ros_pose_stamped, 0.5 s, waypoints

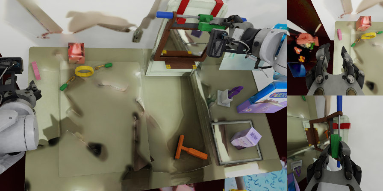R 580 -197 332, 69 43 -59, 65 0 76, 23. L 477 343 135, 76 7 -65, 9 -100 0, 34. Camera 157 193 866, 35 -26 -90, -10 -97 24
right_pose: {position: {x: 0.5803, y: -0.1966, z: 0.3319}, orientation: {x: 0.563, y: 0.691, z: 0.429, w: 0.146}}
right_gripper: {position: 0.0234}
left_pose: {position: {x: 0.4773, y: 0.3428, z: 0.1354}, orientation: {x: -0.907, y: -0.040, z: -0.419, w: 0.020}}
left_gripper: {position: 0.0335}

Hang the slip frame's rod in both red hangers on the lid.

right_pose: {position: {x: 0.6006, y: -0.1936, z: 0.3065}, orientation: {x: 0.534, y: 0.678, z: 0.472, w: 0.180}}
right_gripper: {position: 0.0000}
left_pose: {position: {x: 0.4773, y: 0.3429, z: 0.1353}, orientation: {x: -0.907, y: -0.040, z: -0.419, w: 0.020}}
left_gripper: {position: 0.0326}
